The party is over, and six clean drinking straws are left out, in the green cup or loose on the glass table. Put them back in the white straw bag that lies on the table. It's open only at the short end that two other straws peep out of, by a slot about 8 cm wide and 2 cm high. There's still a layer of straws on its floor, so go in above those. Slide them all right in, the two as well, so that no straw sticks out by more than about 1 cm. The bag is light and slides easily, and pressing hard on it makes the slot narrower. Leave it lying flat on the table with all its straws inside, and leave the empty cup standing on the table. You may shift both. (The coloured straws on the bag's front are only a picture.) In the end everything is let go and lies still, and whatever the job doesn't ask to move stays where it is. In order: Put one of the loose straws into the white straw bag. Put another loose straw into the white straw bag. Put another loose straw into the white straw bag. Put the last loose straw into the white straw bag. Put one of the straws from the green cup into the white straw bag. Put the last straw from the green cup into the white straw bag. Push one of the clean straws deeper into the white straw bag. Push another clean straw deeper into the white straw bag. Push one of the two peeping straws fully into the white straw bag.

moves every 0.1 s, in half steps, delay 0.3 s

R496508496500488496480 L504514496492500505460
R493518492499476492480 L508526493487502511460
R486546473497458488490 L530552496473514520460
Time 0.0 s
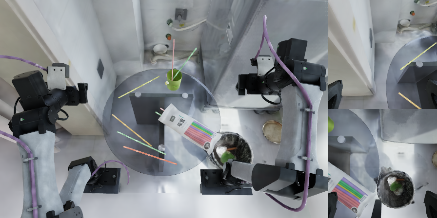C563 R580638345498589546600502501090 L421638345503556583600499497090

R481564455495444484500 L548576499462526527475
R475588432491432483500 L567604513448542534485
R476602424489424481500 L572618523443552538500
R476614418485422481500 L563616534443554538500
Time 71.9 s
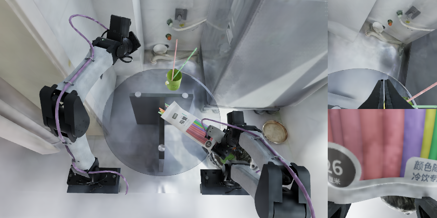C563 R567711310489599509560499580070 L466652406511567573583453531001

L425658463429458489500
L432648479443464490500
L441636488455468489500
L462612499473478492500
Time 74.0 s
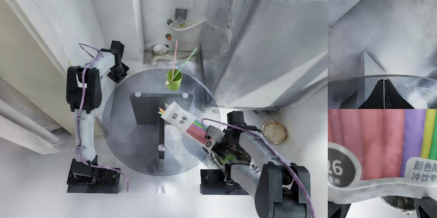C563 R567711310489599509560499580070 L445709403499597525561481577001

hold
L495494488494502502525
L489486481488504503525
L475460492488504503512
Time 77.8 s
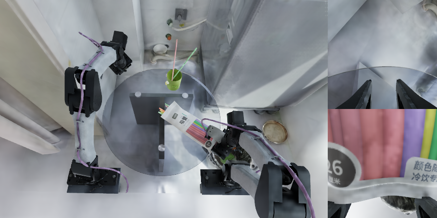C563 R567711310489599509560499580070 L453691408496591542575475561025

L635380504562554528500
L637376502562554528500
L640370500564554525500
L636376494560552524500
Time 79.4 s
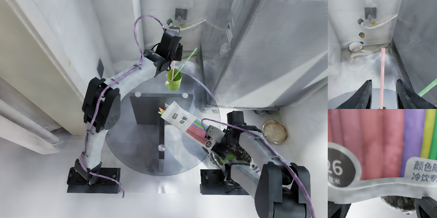C563 R567711310489599509560499580070 L514654411525547585597489478025

L503502508
L504504504
L506502502
L504498500
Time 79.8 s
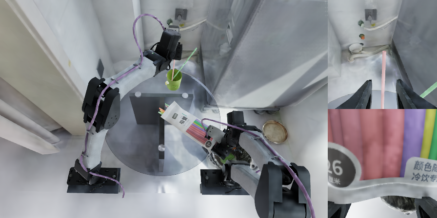C563 R567711310489599509560499580070 L514654412525546585597489478025

hold
hold
hold
hold
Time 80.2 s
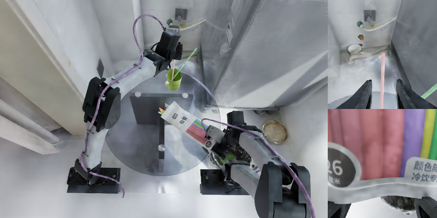C563 R567711310489599509560499580070 L514654413526545585597488477025

L505512510498504504500
L508522522498506506500
L511534541499506508500
L510544553497504510500
L508538554497502508500
L505534546496500506500
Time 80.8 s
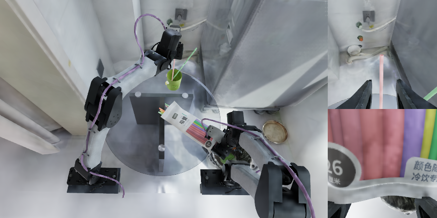C563 R567711310489599509560499580070 L515655415527545585596489475025

L502522530496500502500
L502510522498500500500
L497504510
L496504504
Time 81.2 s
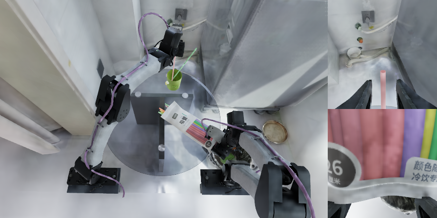C563 R567711310489599509560499580070 L518661424526545585596491475025

L494506498
L494506498
L494506498
L494508498
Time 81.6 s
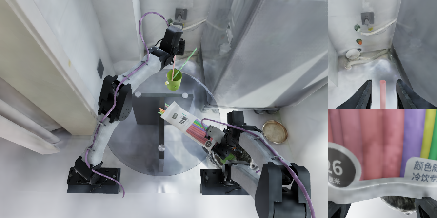C563 R567711310489599509560499580070 L518661426527544586596491474025

L494506500
L496504500
hold
hold
hold
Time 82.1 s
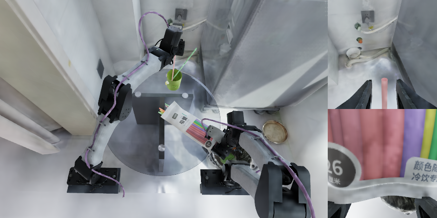C563 R567711310489599509560499580070 L518661426527545585596491474025

hold
hold
hold
hold
hold
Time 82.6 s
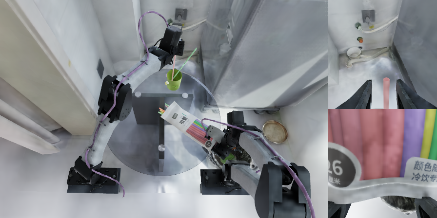C563 R567711310489599509560499580070 L517662426526546585596491475025

hold
L500498500500500500485
L500498500500500500485
L500498500500500500492
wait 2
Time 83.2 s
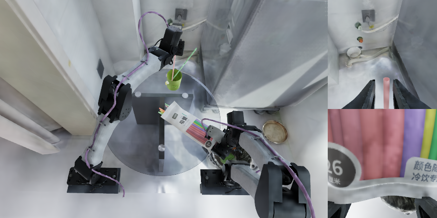C563 R567711310489599509560499580070 L517662426526546585596491475018

hold
L500500500500500500494
L500500500500500500494
hold
hold
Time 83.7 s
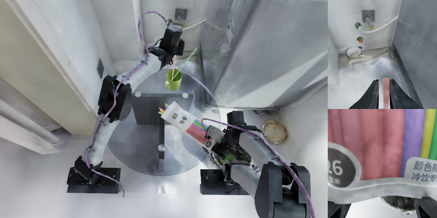C563 R567711310489599509560499580070 L517661426526546585596491475008

hold
L500502500500500500505
L498492500
L496482502502498500500
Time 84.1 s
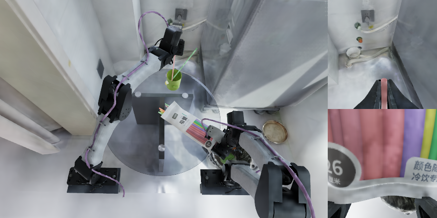C563 R567711310489599509560499580070 L518661426527546585596491474005

L493430509513494491500
L489382513527492482500
L468334498542486471500
L448290480557482460500
L424266447563478455500
L413244430570476449500
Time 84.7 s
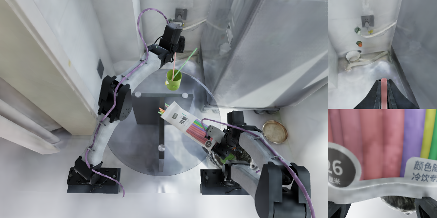C563 R567711310489599509560499580070 L518656427527541587596490475005

L412284416559478452500
L415338412545480459500
L414438424506476469500
L413516440472474478500
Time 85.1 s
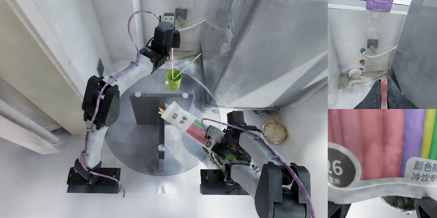C563 R567711310489599509560499580070 L509636420524520595596483479005

L392566450442468480500
L366598450420460482500
L346596453416454476500
L346578453420450472500
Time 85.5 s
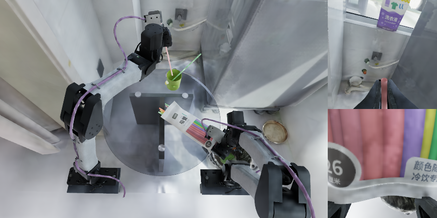C563 R567711310489599509560499580070 L498628411516515598595472488005

L371572459434454469500
L399586463444460468500
L421630466442464472500
L434658469440468474500
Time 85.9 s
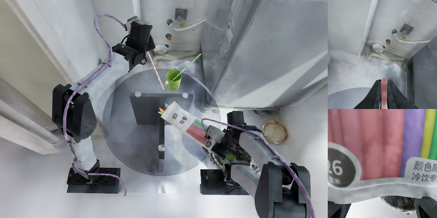C563 R567711310489599509560499580070 L476642408499550586591464522005

L438672468438468476500
L437666464438468476500
L435660465440468478500
L435654467442468480500
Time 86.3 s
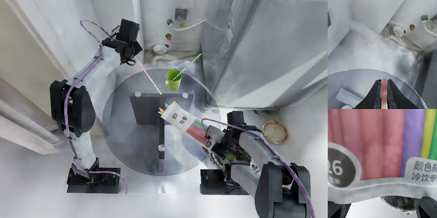C563 R567711310489599509560499580070 L462660406492572568580464548005

L443634482455472483500
L450616496467476484500
L468592504483484489500
L483578509494490494500
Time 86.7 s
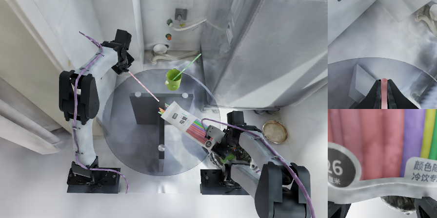C563 R567711310489599509560499580070 L451686403490590542568475569005

L496558502498494498500
L499554492
L498548478492496501500
L496544472490496501500
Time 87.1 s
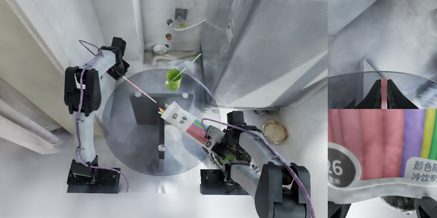C563 R567711310489599509560499580070 L445702405492594532561479576005

L494534476490496503500
L492528476492496505500
L492526476492496505500
L492524478492496505500
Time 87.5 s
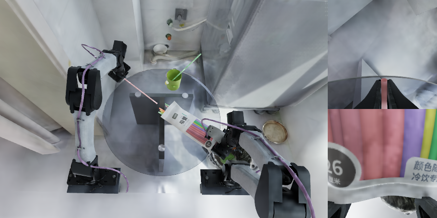C563 R567711310489599509560499580070 L445706405493594532561479576005

L492522478492496505500
L492520478492496505500
L493518480492498505500
L493512486494498504500
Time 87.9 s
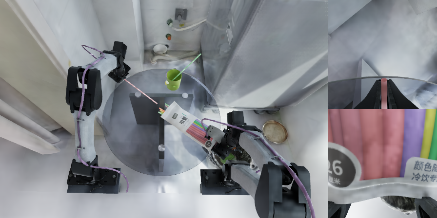C563 R567711310489599509560499580070 L445707405493595532561479577005

L493508490
L493506492
L493504492
L494502496
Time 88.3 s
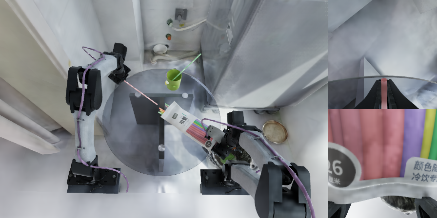C563 R567711310489599509560499580070 L445709403493595530560480578005

L496502496
L496502498
hold
hold
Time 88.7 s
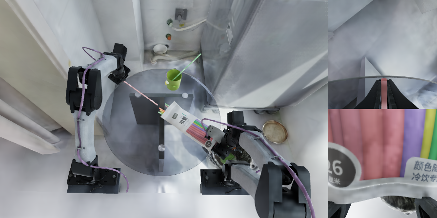C563 R567711310489599509560499580070 L445710402492595529559481578005

hold
hold
hold
R502500506502504500500 L499488492496500500500
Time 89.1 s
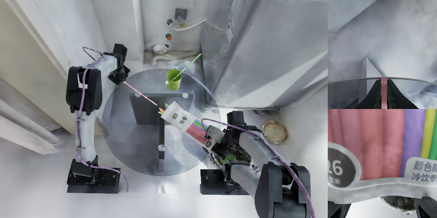C563 R567711310489599509560499580070 L444710402491595529559482579005

R507500512502506500500 L499478482492500501500
R509500513502508500500 L505456488496498498500
R509500515500510500500 L516434499502496494500
R509498515502508500500 L543440509511494485500
R507496516502506500500 L569452513517492481500
R505494514 L576476502517494481500
